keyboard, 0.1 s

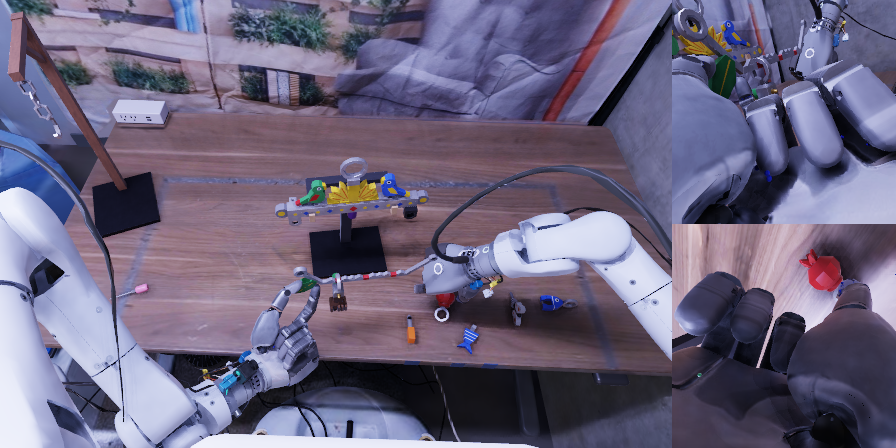R 222 798 402, 31 90 30, 90 -18 -40, 54, tips -56 -132 242, -51 -196 241, -19 -135 143, 4 -133 146, 21 -137 140. L -50 659 338, 50 -67 55, 76 65 10, 22, tips -78 151 215, -80 184 217, -35 141 113, -14 141 110, 7 145 107. Camera 881, 0 81 58, 100 0 0

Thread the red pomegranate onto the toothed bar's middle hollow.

R> f4 w2 q1 l1 z2 L> x22
